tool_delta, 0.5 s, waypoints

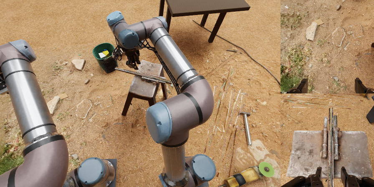R -25 702 629, 29 95 -4, -31 5 -95, 40. L -576 618 397, -2 100 4, 99 2 11, 87. Camera 806, -1 85 52, 100 1 0

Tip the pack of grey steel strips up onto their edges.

R510501425500500500520 L500500500500500500501
